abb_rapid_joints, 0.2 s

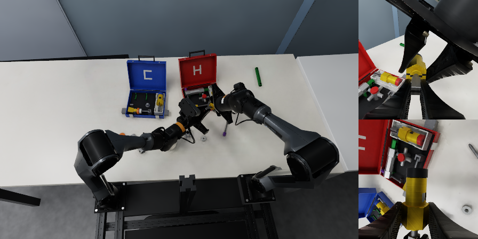R joints 25 80 -51 1 35 87, 305 -144 167, 46 22 -86, -77 -38 -51, 33. L joints -56 100 -45 -12 -39 8, 282 -108 170, 55 -81 -22, -83 -56 0, 11. Camera -153 26 922, 47 -3 -88, -5 -100 0
T_ROB_R: MoveAbsJ [25.4,79.9,-51.0,1.1,34.8,87.4], vmax, fine, tool0;
T_ROB_R: g_MoveTo 32.7;
T_ROB_L: MoveAbsJ [-55.9,100.1,-45.1,-12.4,-39.3,8.0], vmax, fine, tool0;
T_ROB_L: g_MoveTo 11.1;

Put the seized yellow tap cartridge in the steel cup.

T_ROB_R: MoveAbsJ [25.2,79.8,-50.7,1.3,34.9,87.1], vmax, fine, tool0;
T_ROB_R: g_MoveTo 43.4;
T_ROB_L: MoveAbsJ [-56.0,100.2,-45.1,-12.4,-39.2,7.9], vmax, fine, tool0;
T_ROB_L: g_MoveTo 0.0;
